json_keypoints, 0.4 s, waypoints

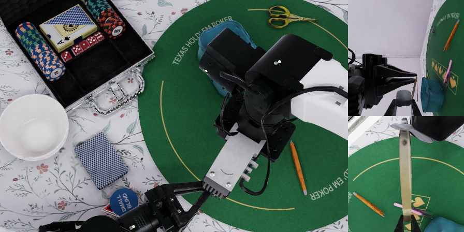R 227 -144 124, -8 3 -100, 56 83 -2, 8. L 156 -80 137, 50 -87 0, 0 0 -100, 17. Camera -16 6 879, 36 -5 -93, -1 -100 5
{"right": {"points": [236.0, -147.7, 244.1, 219.1, -156.0, 124.7, 234.9, -132.4, 124.2]}, "left": {"points": [96.3, 23.9, 136.8, 156.5, -80.0, 118.9, 156.3, -79.9, 155.6]}}

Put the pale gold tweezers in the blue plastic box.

{"right": {"points": [242.5, -160.6, 254.1, 229.4, -165.5, 134.3, 244.2, -145.2, 134.5]}, "left": {"points": [96.0, 23.7, 137.0, 155.4, -80.6, 119.6, 155.3, -80.5, 154.9]}}
